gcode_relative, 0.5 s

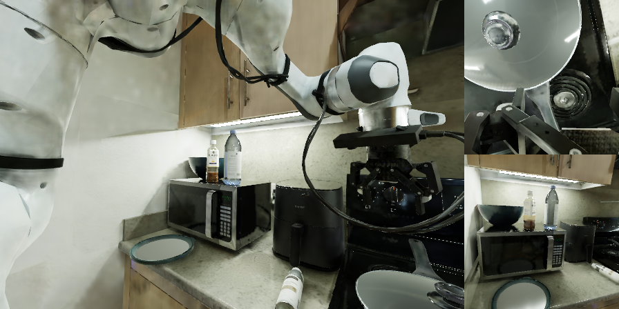R 485 -435 285, 12 -8 -99, 54 84 0, 88. Camera -40 -298 377, 90 43 5, 43 -90 2

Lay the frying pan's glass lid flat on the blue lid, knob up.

G91 G1 X-54.1 Y-38.9 Z-35.0 A2.9 B4.2 C8.2 S87.9
